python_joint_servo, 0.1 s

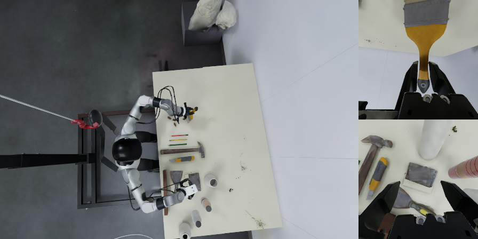R joints -68 -79 35 10 76 71 11, 344 -251 118, 53 18 -83, 31 -95 0, 82. L joints -93 76 -63 12 57 -44 -38, 413 220 176, 76 3 -65, -9 99 -6, 21. Camera 283 -45 1360, 3 18 -98, 99 -11 1
right.servo_j([-1.180, -1.381, 0.610, 0.171, 1.334, 1.236, 0.188])
right.gripper.move(0.082)
left.servo_j([-1.627, 1.331, -1.105, 0.212, 0.988, -0.761, -0.661])
left.gripper.move(0.021)

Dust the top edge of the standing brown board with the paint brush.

left.servo_j([-1.608, 1.317, -1.108, 0.219, 1.052, -0.714, -0.633])
left.gripper.move(0.000)
